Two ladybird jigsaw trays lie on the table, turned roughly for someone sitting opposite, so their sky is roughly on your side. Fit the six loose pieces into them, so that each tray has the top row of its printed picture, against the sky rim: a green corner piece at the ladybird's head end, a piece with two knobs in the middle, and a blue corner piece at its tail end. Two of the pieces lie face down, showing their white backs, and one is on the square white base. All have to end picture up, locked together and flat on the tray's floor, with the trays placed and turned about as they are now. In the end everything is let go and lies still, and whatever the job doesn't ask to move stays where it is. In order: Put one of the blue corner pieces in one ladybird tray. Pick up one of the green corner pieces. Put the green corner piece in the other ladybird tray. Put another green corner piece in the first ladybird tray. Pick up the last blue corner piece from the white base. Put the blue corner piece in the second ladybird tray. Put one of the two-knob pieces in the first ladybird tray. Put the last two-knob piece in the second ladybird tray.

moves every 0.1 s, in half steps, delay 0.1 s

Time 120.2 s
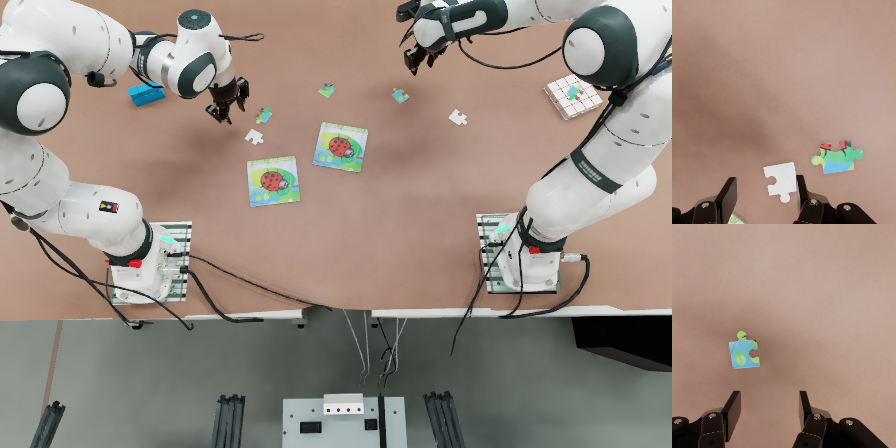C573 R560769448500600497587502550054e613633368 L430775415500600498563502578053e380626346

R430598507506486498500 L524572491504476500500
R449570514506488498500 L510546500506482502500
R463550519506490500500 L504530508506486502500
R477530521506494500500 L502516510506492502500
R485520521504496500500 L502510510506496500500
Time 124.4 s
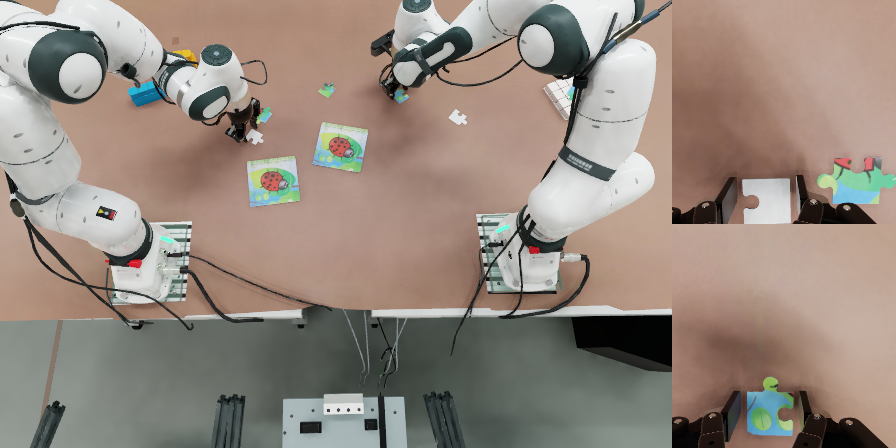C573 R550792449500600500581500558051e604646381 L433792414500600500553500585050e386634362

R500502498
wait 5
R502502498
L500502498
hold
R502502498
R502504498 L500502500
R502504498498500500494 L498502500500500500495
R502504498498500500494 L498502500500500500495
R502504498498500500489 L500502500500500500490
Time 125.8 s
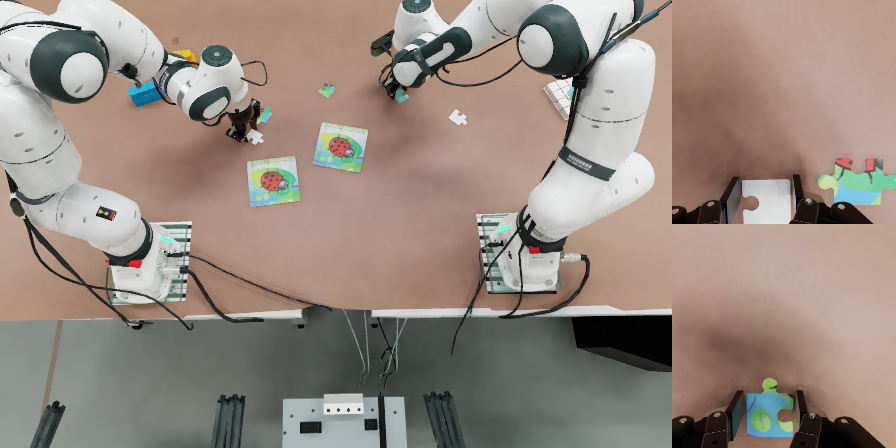C573 R550792449500600500582499558043e604646381 L433792414500600500552500585043e386634362

R504506498498500500494 L500502500500500500494
R504506498498500500490 L500502498500500502489
R504508498498500500493 L500502498498500502492
R504508498498500500492 L498504498498500500491
R504508498498500500492 L498504498498500500491
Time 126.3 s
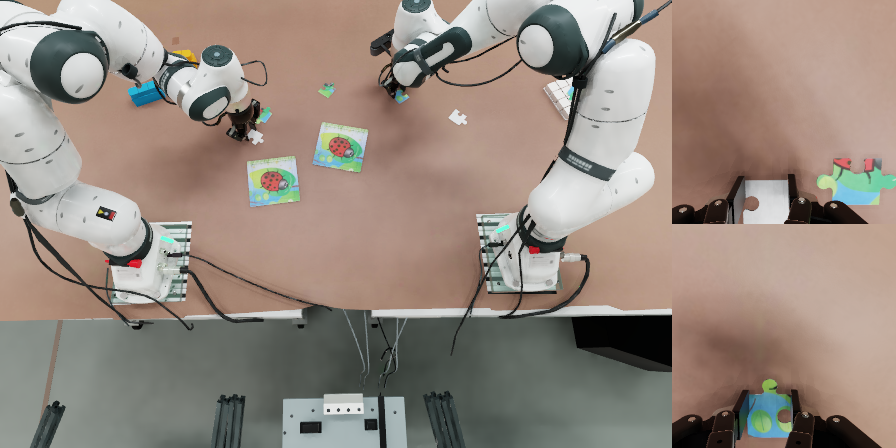C573 R550792449500600500582500558039e604646381 L433792414500600501553499585039e386634362

R504508498 L498504498
R504508498 L498504498
R504508498 L498504498
R504508498 L498504498
R504508498 L498504498
R504508498 L498504498
R504508498 L498504498
R504508498 L498504498
R500496494 L498492498
R498486492 L498480500
R477470479500502500490 L490454508
R455456464500504500490 L481426515
R420444441502508500490 L463392534
R395434422504512500490 L442364550
R372432403504516500490 L421352567
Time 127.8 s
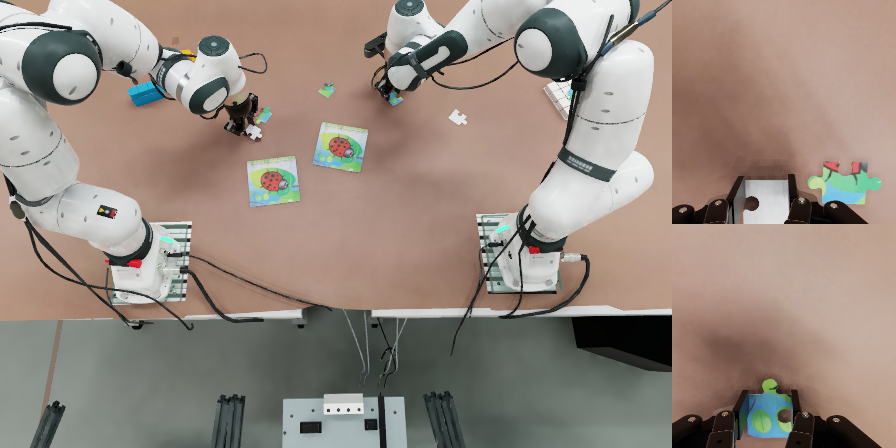C573 R540789444499600502584500555039e600645378 L431784419500600499551501586039e383632358

R362436390504518498490 L407354576
R359446386506520498490 L413380569
R358454388506522498490 L423406561
R360462394508524498490 L444440544
R362470400508524498490 L461462530
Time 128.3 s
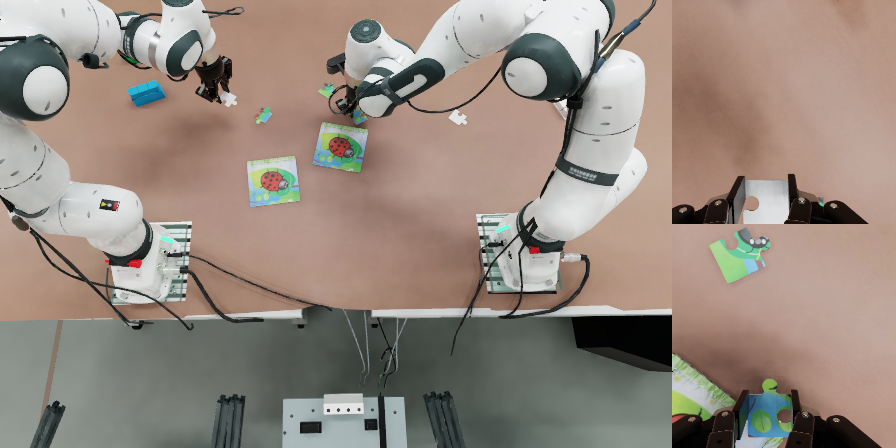C573 R510783422497600506590500543039e590644368 L415765433499600501551500586039e377626348

R360478404508526498490 L475480517
R356488408508526498490 L486488509
R350498408508526498490 L494492504
R348506410508526498490 L498496502
R346512410508524498490 L500496502
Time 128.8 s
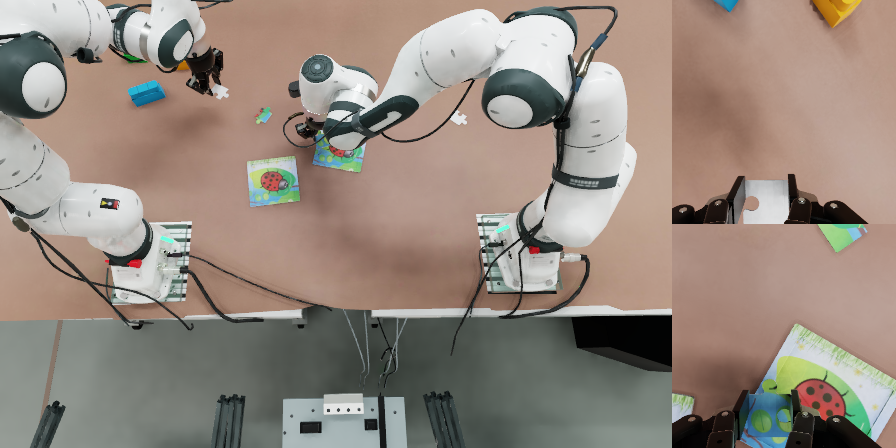C573 R483780400497599512596500527039e577648358 L412765436499600501551500586039e376626349

R344514410508524498490 L500496502
R347516412508522500490 L500494504
R353518412508520500490 L500492504
R377522427508516500490 L500490504
R396522440506514498490 L500488504
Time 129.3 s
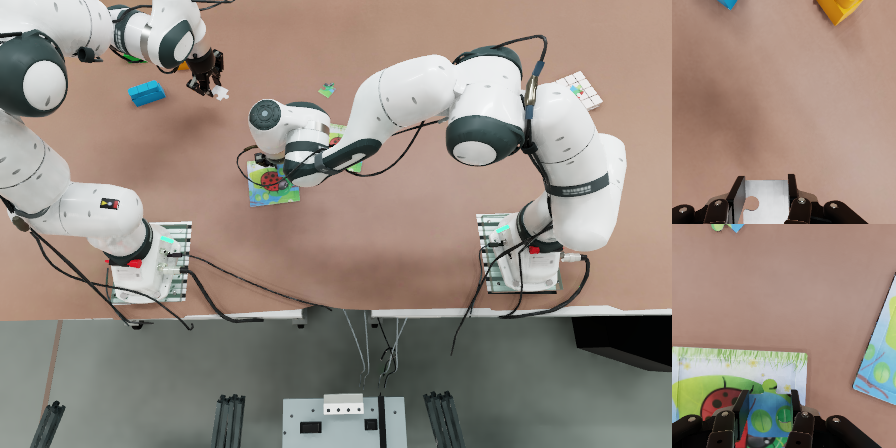C573 R459783381497599516599500515039e564660350 L411765436499600500551501586039e376626349

R428518459504510498490 L500490504
R449514474504506498490 L500492500
R467506487 L500494496
R480498493 L502496494
R488490498 L502496494
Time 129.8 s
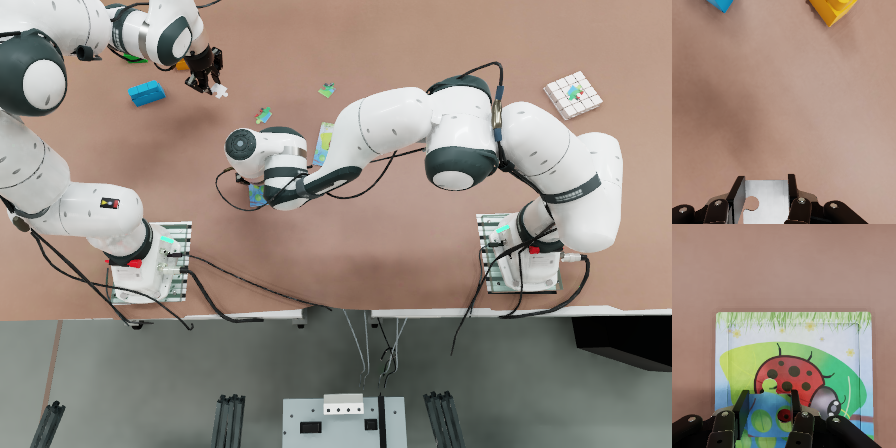C573 R447789371497598518599501511039e557671345 L411765437500600500553500585039e376626349

R492488500 L502496496
R494486500 L500496498
R496488500 L500496498
R496490502 L498496498
R498490502 L498496498
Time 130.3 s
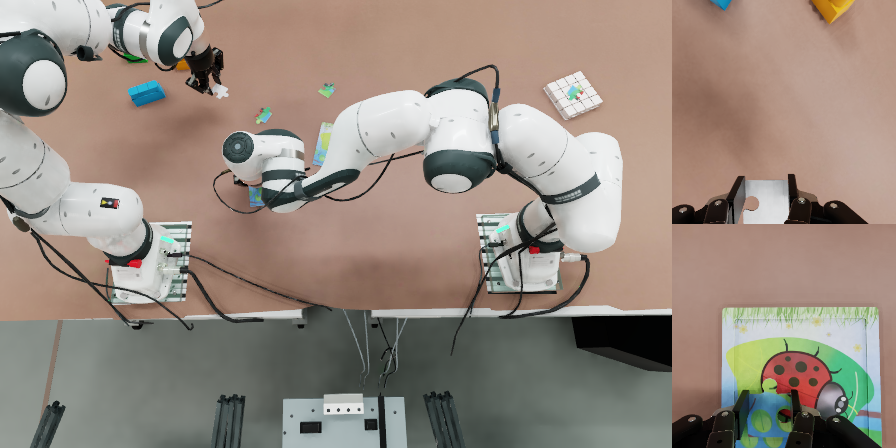C573 R446789370497598519599501511039e556672344 L412765436500600499553500585039e376626349

R498490504 L498496498
R498488504 L498496498
R498488504
R498490504
R498494502
hold
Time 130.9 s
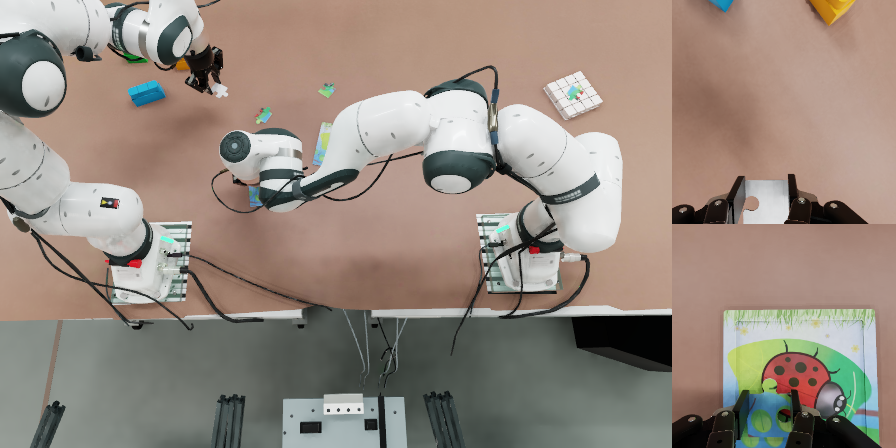C573 R446788370498598519600500510039e556673344 L412764436500600500553500585039e376626349

hold
hold
hold
hold
hold
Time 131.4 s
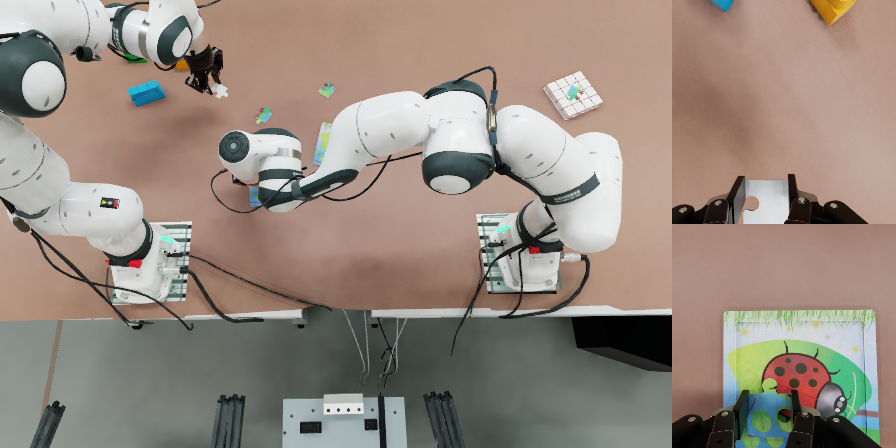C573 R446788370499598519600499510039e556673344 L411764436500600500553500585039e376626349

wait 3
R498498496
R496500494
R496500492
R496502490
R496502490
R494504490
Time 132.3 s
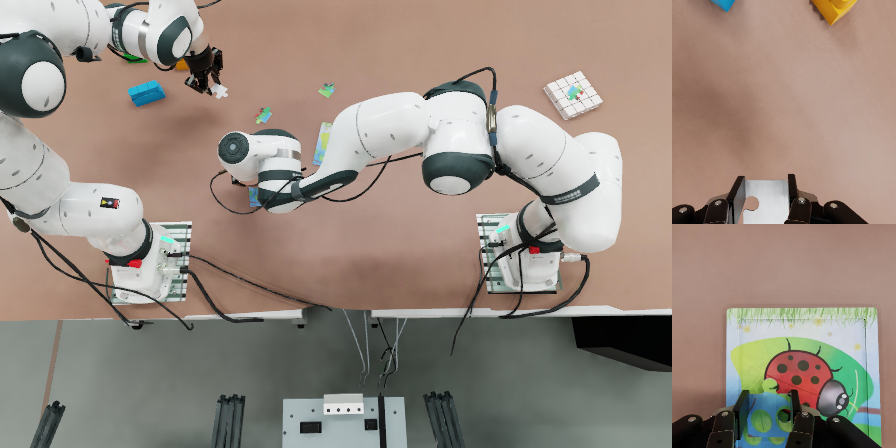C573 R445788369498598519599500510039e556673344 L411764436500600499553500585039e376626348

R494504490
R494504492
R494504492498502502490
R494504492
R494506490
